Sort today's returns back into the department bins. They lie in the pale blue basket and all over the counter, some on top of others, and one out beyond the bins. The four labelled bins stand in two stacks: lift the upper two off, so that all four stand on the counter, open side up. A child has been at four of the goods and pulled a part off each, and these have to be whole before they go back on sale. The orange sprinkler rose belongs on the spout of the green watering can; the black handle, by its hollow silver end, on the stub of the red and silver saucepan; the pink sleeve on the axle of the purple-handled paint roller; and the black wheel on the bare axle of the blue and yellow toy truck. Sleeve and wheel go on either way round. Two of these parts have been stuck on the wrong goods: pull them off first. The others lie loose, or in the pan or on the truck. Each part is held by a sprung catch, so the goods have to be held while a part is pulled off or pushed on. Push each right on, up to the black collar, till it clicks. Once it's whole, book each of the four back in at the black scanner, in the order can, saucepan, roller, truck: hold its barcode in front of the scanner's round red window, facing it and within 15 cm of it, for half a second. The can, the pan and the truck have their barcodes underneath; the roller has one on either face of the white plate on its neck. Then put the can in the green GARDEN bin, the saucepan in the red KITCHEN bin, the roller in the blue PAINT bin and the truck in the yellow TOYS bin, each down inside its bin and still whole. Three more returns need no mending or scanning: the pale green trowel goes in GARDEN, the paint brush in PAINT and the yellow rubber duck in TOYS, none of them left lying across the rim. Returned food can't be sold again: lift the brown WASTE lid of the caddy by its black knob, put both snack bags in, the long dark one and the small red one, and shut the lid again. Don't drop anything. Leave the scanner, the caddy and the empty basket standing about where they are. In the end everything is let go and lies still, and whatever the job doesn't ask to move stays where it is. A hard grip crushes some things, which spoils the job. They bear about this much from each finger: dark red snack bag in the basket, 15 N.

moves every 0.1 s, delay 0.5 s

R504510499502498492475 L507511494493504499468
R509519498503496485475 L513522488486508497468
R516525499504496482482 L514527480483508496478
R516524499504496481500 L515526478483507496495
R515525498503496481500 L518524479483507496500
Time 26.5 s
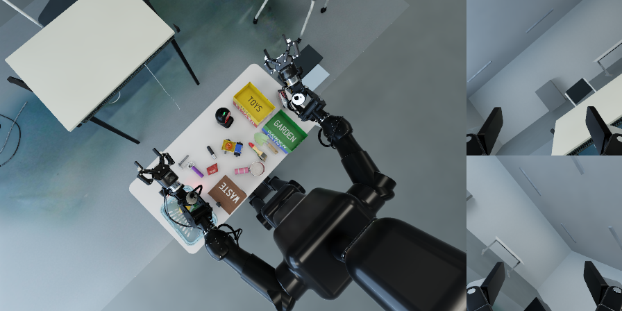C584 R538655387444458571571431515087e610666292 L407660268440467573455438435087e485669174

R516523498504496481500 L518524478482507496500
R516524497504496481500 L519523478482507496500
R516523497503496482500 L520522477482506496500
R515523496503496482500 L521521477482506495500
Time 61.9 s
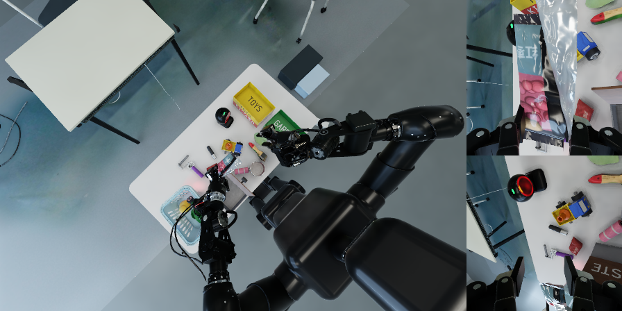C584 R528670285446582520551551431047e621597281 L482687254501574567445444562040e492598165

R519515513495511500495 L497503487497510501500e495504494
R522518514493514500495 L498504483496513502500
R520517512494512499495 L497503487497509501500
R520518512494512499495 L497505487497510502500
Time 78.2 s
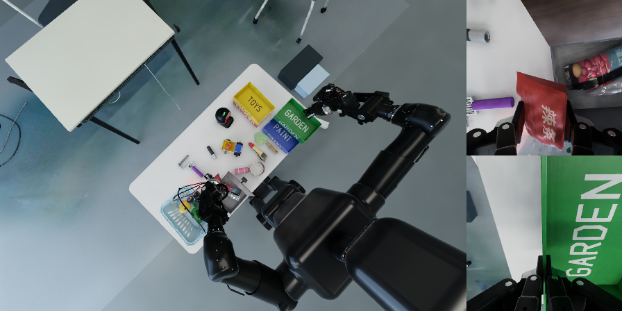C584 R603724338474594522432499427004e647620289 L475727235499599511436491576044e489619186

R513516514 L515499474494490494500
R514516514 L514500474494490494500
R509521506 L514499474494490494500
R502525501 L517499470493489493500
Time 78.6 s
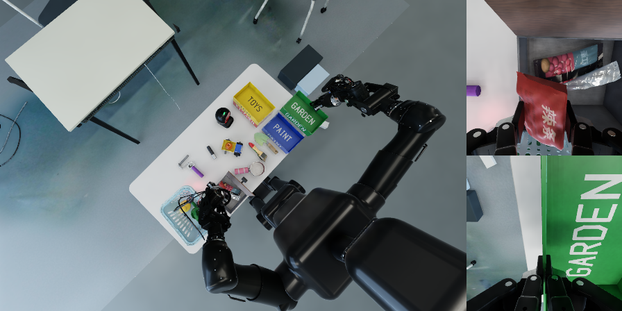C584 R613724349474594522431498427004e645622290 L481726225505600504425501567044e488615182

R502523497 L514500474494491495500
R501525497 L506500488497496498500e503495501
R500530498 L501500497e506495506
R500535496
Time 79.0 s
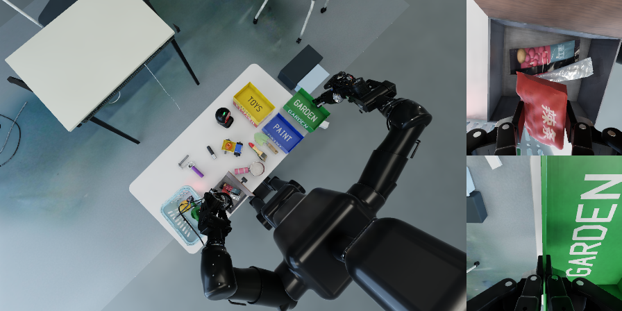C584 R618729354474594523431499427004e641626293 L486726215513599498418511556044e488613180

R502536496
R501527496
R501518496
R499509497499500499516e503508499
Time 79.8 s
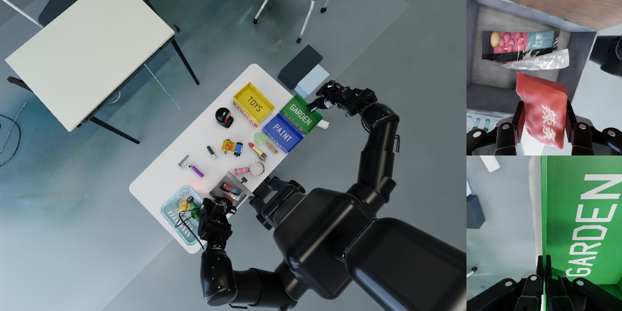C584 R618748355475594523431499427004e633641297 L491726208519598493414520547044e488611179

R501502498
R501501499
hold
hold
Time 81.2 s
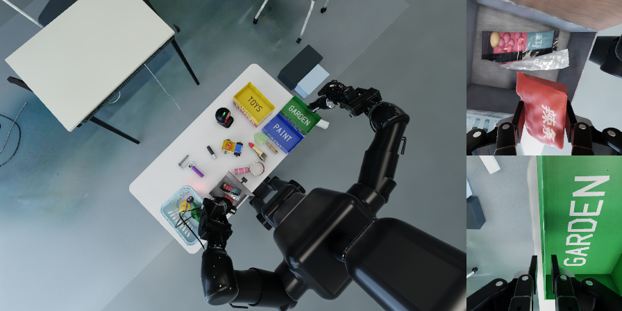C584 R619744353475594522431499427018e638636296 L491726207519598493414520547044e489611179

R501492500
R501494500
R501496501
R501498501
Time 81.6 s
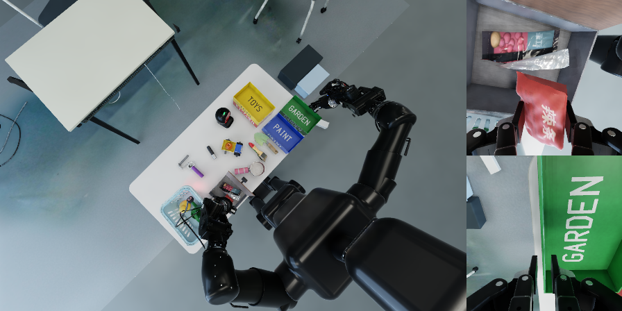C584 R620740352475594522431499427018e639633295 L490726207518598493414519547044e489611180

hold
hold
hold
L500503500
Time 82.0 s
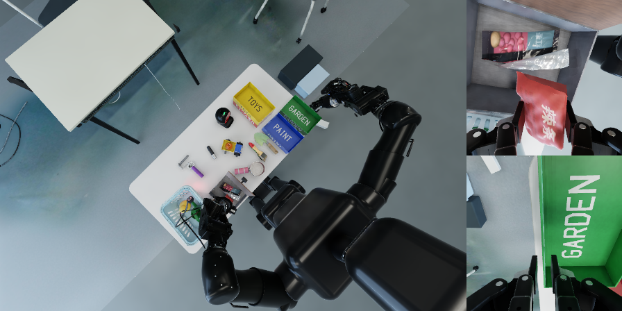C584 R620738352475594522431499428018e641632294 L491726207518598493414519547044e489611180

L500506500500499499500
L499508500
L499508500501499499500
L500508500
L499509499500499499500
L499507500
L500507500
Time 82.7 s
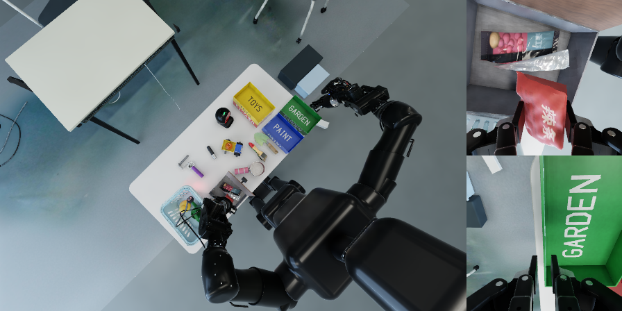C584 R620737352475594522431499427018e641631294 L491727208519598493414520547044e489612180

L500508500
L500509500
L500509500
L500508500
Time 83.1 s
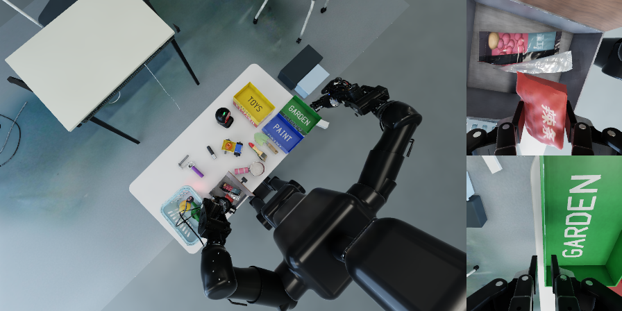C584 R620737352475594522431499427018e641631294 L491730207520598494414521546044e488614181

L500508500
L500507501
L500507501
L499508501
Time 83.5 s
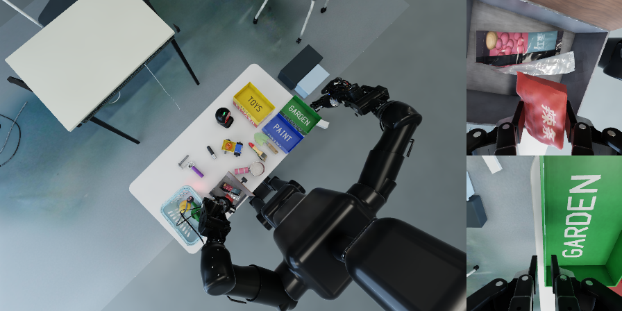C584 R620737352475594522431499427018e641631294 L491732207521598494414521546044e487616182

L500509500
L500509500e495509498
L500508500e495509497
L499509499
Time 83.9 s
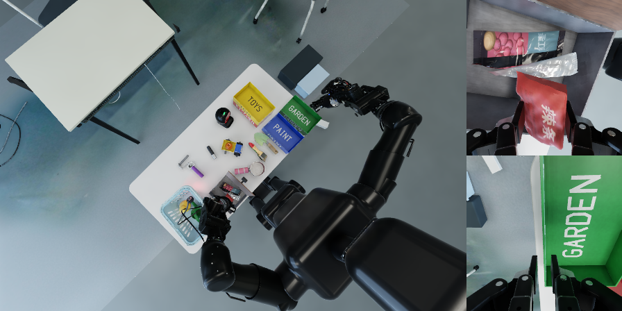C584 R620737352475594522431499427018e641631294 L491735207521598494414521546044e486618182

L500500500
L500500500500500500507
hold
hold
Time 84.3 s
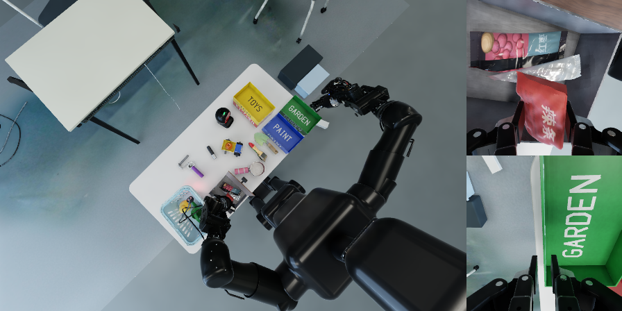C584 R620737352475594522431499427018e641631294 L491738208521598494414521547043e486621183

L499501500500500500507
hold
hold
hold
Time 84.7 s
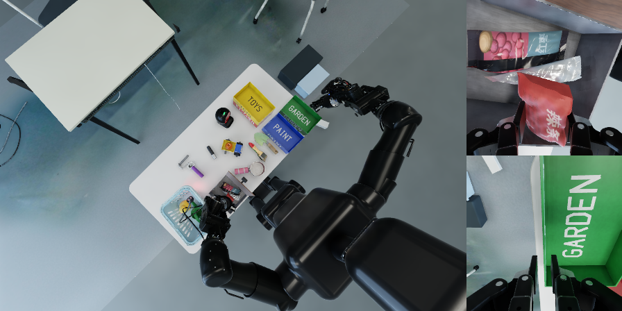C584 R620737352475594522431499427018e641631294 L491739207521598494414521546041e485622182

hold
R485498497501500501511 L499494502501500501500
R471495494501500503511 L499489503
R460491493502499505508 L499485505501500503500
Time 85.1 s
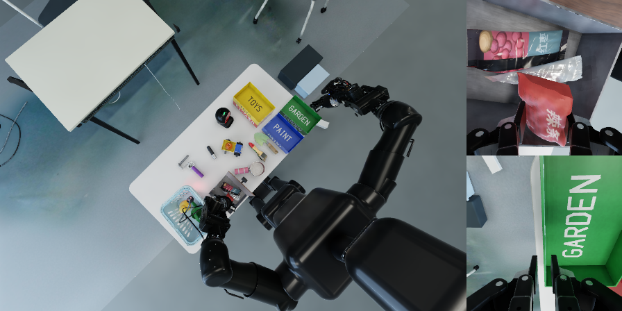C584 R620737352475594522431499427018e641631294 L491739207521598494414521546041e485622182

R475493497502500503500 L500490504
R474494496501500503500 L499494509503501504500
R469493495502500503500 L497497514504501507500
R460491493502499504500 L498496517504502509500
R473494495502500503500 L500497510502502506500
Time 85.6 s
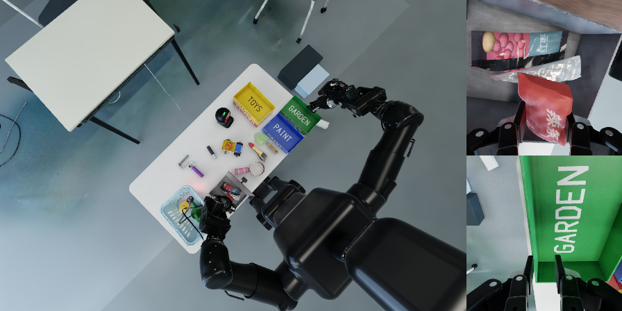C584 R613737351474594523431499427027e641630294 L491737208520598494414520547041e485620182

R474494495 L501499510503502505500
R469493493502500502500 L499501513504502507500
R459490492503499504500 L500501516504502509500e511496514
R474494494502499503500 L500501509502501506500e511496513
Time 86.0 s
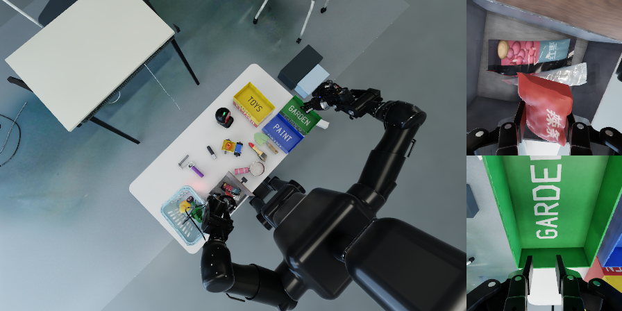C584 R603734349471592526431498428029e640628294 L490735212512599498413511548041e487617182

R474494494501499503500 L500502509502502505500
R469493493502500502500 L498504513503502507500
R460491490503500503500 L500505516504503508500
R473494493502499502500 L501504508502502505500
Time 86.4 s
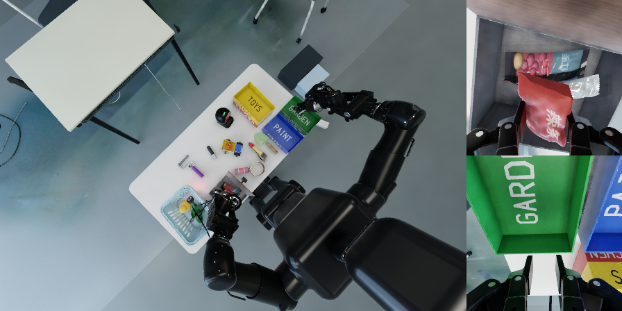C584 R591731346468590529431498428029e638627294 L489734218502600503413500550041e489616185

R474494493501499502500 L501505507502501505500
R469493492502500503500 L499505512503501507500
R460491489503500504500 L501507514503502508500
R475495492 L501505508502502505500
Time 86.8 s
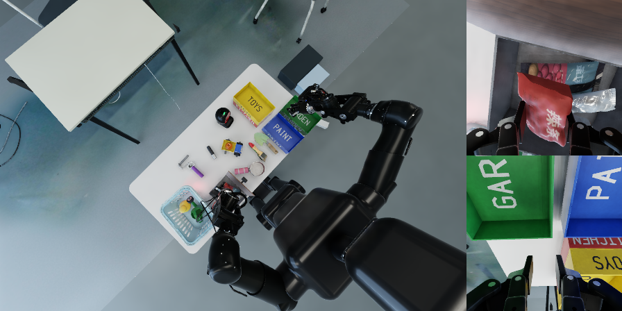C584 R581729344465588531430498428029e635626295 L488735223492599509415489551041e492616189

R474496492502499502500 L502502502
R469495491503500502500
R461494487503500503500
R474496491
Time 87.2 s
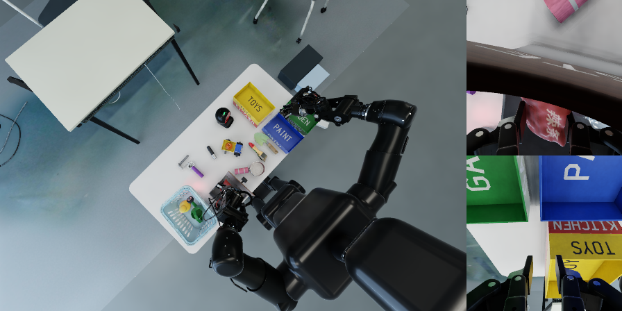C584 R569726341463586534430498429029e630626296 L488737228483598513417479552041e494618192

R474498491501499502500
R469498491502500502500e482507501
R461497487503500503500
R477501490
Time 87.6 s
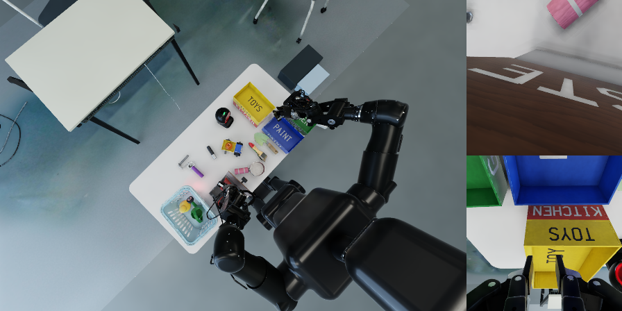C584 R559724338461584538429499429029e625626296 L488737230481597515418476552041e495619194

R478503491501500501500
R476503494502501501500
R473503491502500502500
R479504492
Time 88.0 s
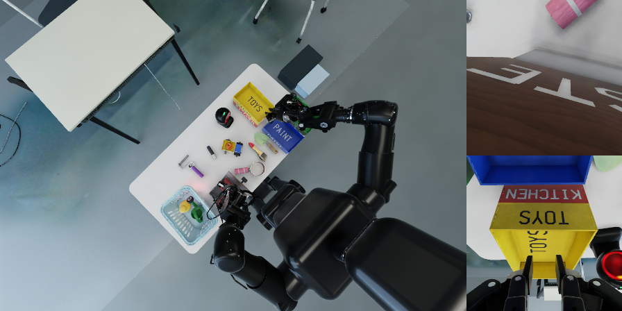C584 R547722335458581541429499429029e618627297 L488738229481597515418476553041e495619194

R484504493501500501500e480499496
R490502496e484496496
R492502498
R492504501
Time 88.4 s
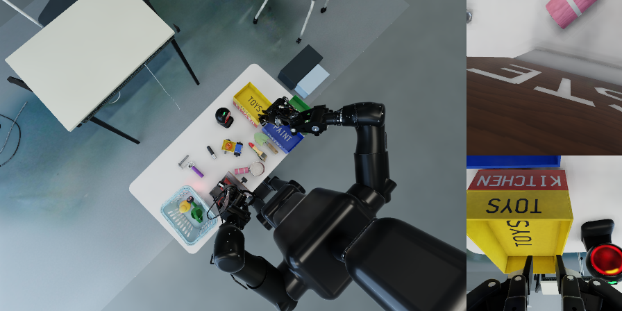C584 R537722333457579543429499430029e611630297 L488737229481597515418476553041e495619194

R494507500
R495508499
R494508499
R494508499500501500500e488502496
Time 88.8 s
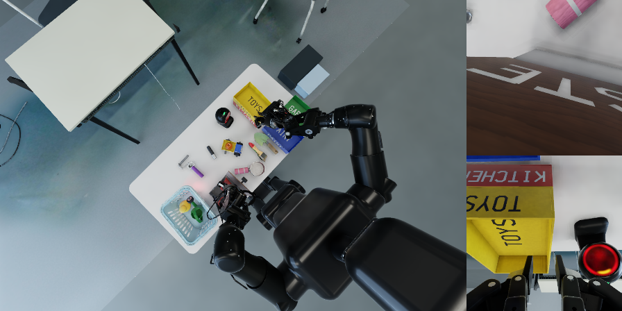C584 R532723331456578545429500430029e604630295 L488737229481597515418476553041e495619194

R495506498e489500496
R496502498
R497500499
hold
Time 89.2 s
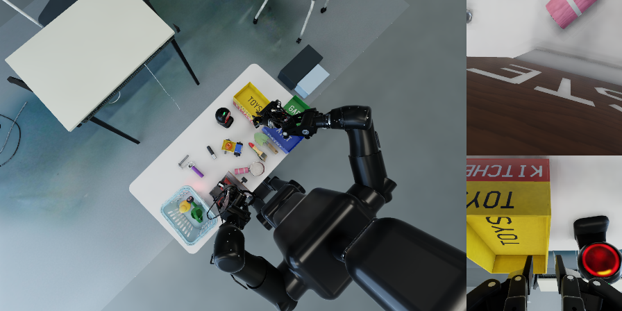C584 R530725332456577545429500430029e602631295 L488737229481597515418476553041e495619194

hold
hold
hold
hold
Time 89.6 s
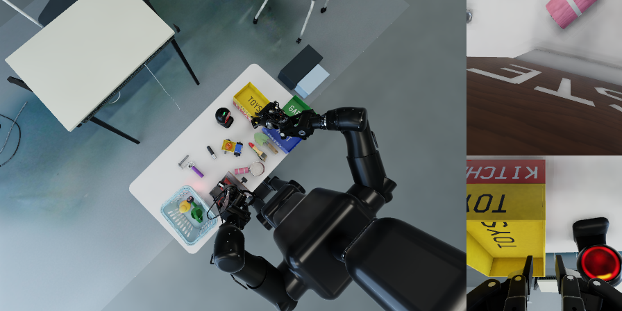C584 R529727331456578545428500430029e599632294 L488737229481597515418476553041e495620194

R497510503 L500511500
R495519506 L500521500
R494525506 L501521499
R494526506 L502514499
R496520504 L501507500500500500515
R498514501 L500503500500500500515e494506496
R499506500500500500471 L499501500500500500511e494504496
R500503499500500500471 L498501499
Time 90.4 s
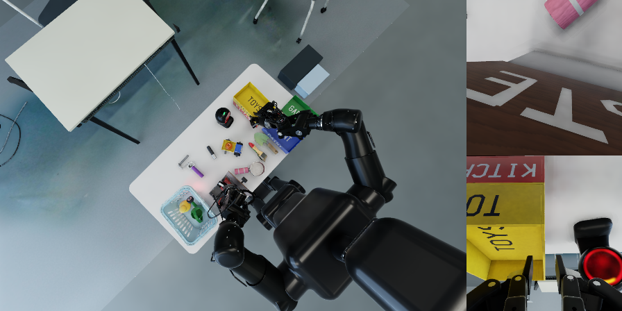C584 R527731333456577546428499431029e597636293 L488742230481597515418476553041e495623195

R500501500500500500483
hold
hold
hold
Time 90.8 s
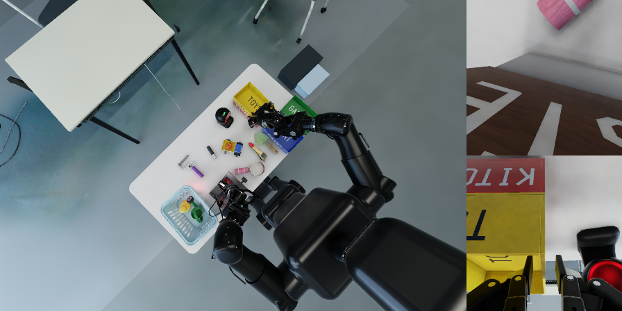C584 R525737335456577546428500431023e594642292 L489744230481597514419476553054e494626196

L500485501
L500470501
L499476502
L499476501
